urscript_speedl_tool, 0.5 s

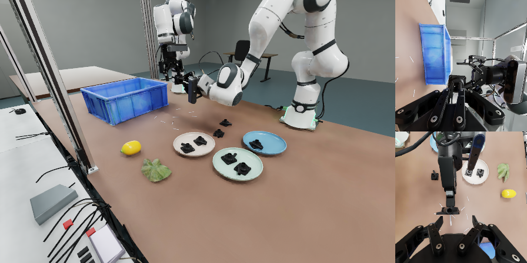R -135 217 971, 12 98 -17, -67 -4 -74, 83. L -88 218 953, -74 -8 67, 5 -100 -6, 18. Camera 479, 0 49 87, 100 0 0

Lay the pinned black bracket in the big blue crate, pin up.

speedl(in_tool([0.024, 0.013, -0.036, -0.03, 0.67, -0.02]), a=5) # right
rq_move(19) # right
speedl(in_tool([0.013, 0.033, -0.007, -0.25, 0.00, 0.00]), a=5) # left
rq_move(254) # left
